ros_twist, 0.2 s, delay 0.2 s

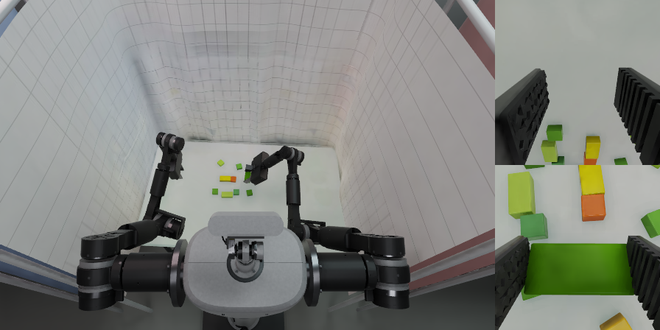R 548 -17 89, 5 56 -82, 99 -12 -2, 56. L 548 313 116, 1 -9 -100, 100 0 1, 41. Camera -172 7 1357, 53 -2 -85, 0 -100 2

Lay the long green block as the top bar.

right_twist: {linear: {x: 0.003, y: -0.007, z: -0.001}, angular: {x: -0.01, y: 0.01, z: -0.02}}
right_gripper: {position: 0.046}
left_twist: {linear: {x: 0.000, y: 0.000, z: 0.000}, angular: {x: 0.00, y: 0.00, z: 0.00}}
left_gripper: {position: 0.041}
